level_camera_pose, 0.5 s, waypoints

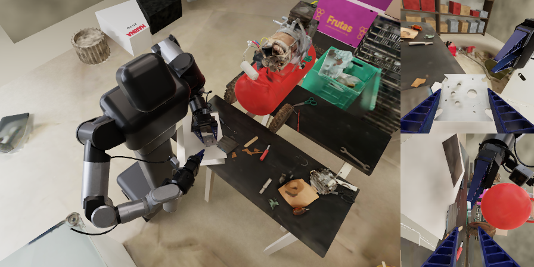R 17 1050 564, 39 25 88, 11 -97 23, 30. L 52 1065 647, 31 20 -93, -92 -17 -35, 71. Camera 1151, 0 84 54, 100 -1 0
R504762391539525588511403523030 L513766412531520407408483465071

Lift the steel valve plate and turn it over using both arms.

R505763394539526588510403524028 L513766411531520407408482466056
